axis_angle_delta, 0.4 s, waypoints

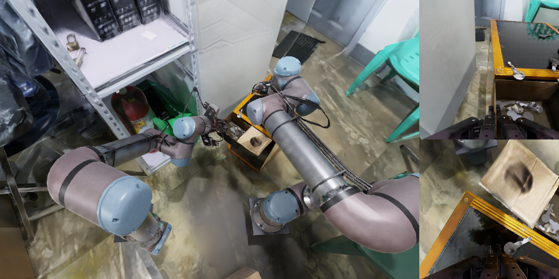R 380 -320 436, 0 0 -100, 23 97 0, 0. L 401 -127 388, 48 -55 -69, -71 -70 6, 4. Camera -144 -40 1262, 46 -2 -89, -5 -100 -1

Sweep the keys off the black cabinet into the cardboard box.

right position: -0.2 0.2 -0.5; rotation: 0.02 0.06 -1.00 0.4
left position: 0.0 0.0 0.0; gripper: 0.0
